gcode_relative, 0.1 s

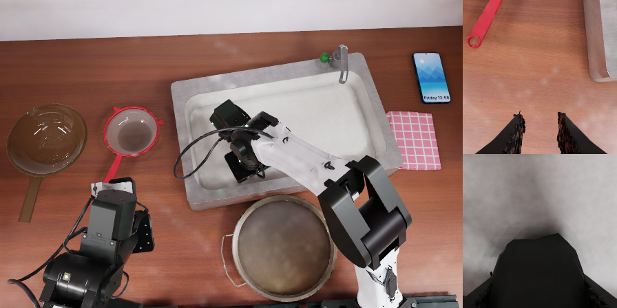R 340 -18 42, 15 -4 -99, 42 -90 10, 47. L 192 222 166, 53 0 -85, 7 -100 4, 21. Camera 19 34 909, 38 -1 -93, -4 -100 -1

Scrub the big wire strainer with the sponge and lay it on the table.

T1 G91 G1 X0.8 Y13.9 Z-1.0 A0.8 B-1.7 C1.8 S5.6
T2 G91 G1 X0.0 Y0.0 Z0.0 A0.0 B0.0 C0.0 S21.5
